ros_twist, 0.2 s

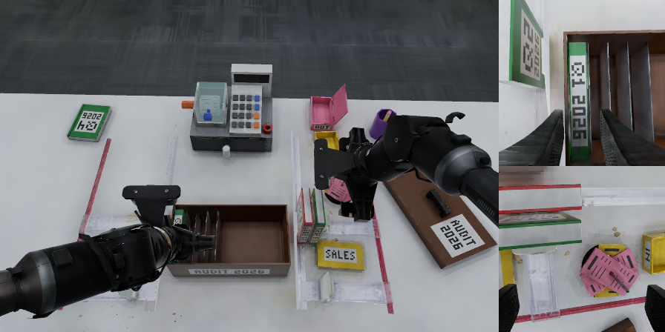R 328 -216 127, 20 8 -98, 98 -6 19, 92. L 233 95 113, 43 -1 -90, -1 -100 0, 27. Camera 13 -38 692, 54 0 -84, 0 -100 0

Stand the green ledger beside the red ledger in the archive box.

right_twist: {linear: {x: -0.036, y: 0.049, z: 0.021}, angular: {x: 0.21, y: 0.24, z: 0.05}}
right_gripper: {position: 0.092}
left_twist: {linear: {x: 0.000, y: 0.000, z: 0.000}, angular: {x: 0.00, y: 0.00, z: 0.00}}
left_gripper: {position: 0.026}
